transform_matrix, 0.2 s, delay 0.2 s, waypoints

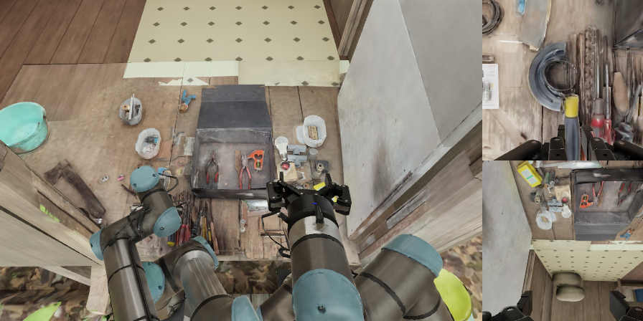R 146 -164 566, 86 -10 -50, 9 100 -5, 87. L 242 233 86, 0 0 -100, 2 -100 0, 22. Camera -145 -39 1086, 54 1 -84, 0 -100 -1
right matrix: -0.500 0.086 0.862 0.146 0.001 0.995 -0.098 -0.164 -0.866 -0.048 -0.498 0.566; gripper: 0.087
left matrix: 1.000 0.025 0.000 0.242 0.025 -1.000 0.002 0.233 0.000 -0.002 -1.000 0.086; gripper: 0.022

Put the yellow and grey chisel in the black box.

left matrix: 1.000 0.023 -0.006 0.242 0.023 -1.000 0.004 0.233 -0.005 -0.004 -1.000 0.081; gripper: 0.034
